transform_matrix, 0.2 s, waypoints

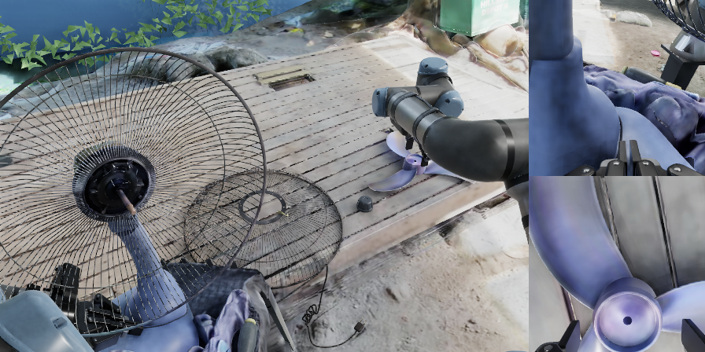R 668 -862 56, -6 -2 -100, 96 -26 -5, 87. L 476 98 208, -38 -80 -47, -93 31 21, 7. Camera -86 167 1065, 62 -39 -67, -53 -84 0
right matrix: 0.257 0.965 -0.055 0.668 0.966 -0.259 -0.016 -0.862 -0.030 -0.049 -0.998 0.056; gripper: 0.087
left matrix: 0.017 -0.926 -0.377 0.476 -0.515 0.315 -0.797 0.098 0.857 0.207 -0.472 0.208; gripper: 0.007

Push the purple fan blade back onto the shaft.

right matrix: 0.257 0.965 -0.056 0.666 0.966 -0.258 -0.008 -0.861 -0.022 -0.052 -0.998 0.039; gripper: 0.088
left gripper: 0.006
